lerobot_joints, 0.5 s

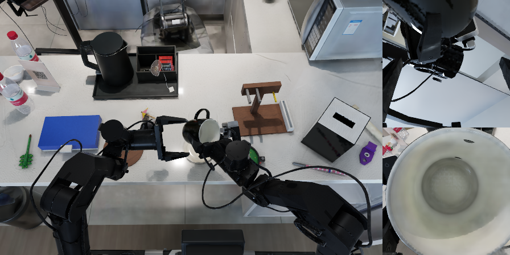R joints 44 111 -52 -45 -9 31, 373 1 197, 78 57 -27, 40 -78 -49, 87. L joints -19 117 -48 -82 -70 -135, 333 52 251, 3 -100 4, 55 5 84, 100. Camera 2 28 918, 48 1 -88, 1 -100 0
{"right_j1.pos": 44.3, "right_j2.pos": 111.0, "right_j3.pos": -52.1, "right_j4.pos": -45.3, "right_j5.pos": -8.7, "right_j6.pos": 30.6, "right_grip.pos": 86, "left_j1.pos": -19.0, "left_j2.pos": 116.7, "left_j3.pos": -48.2, "left_j4.pos": -82.0, "left_j5.pos": -69.9, "left_j6.pos": -134.7, "left_grip.pos": 99}

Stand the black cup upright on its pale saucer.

{"right_j1.pos": 44.2, "right_j2.pos": 120.1, "right_j3.pos": -72.8, "right_j4.pos": -17.7, "right_j5.pos": -11.6, "right_j6.pos": 28.2, "right_grip.pos": 46, "left_j1.pos": -12.7, "left_j2.pos": 108.7, "left_j3.pos": -40.4, "left_j4.pos": -82.8, "left_j5.pos": -75.1, "left_j6.pos": -133.1, "left_grip.pos": 100}
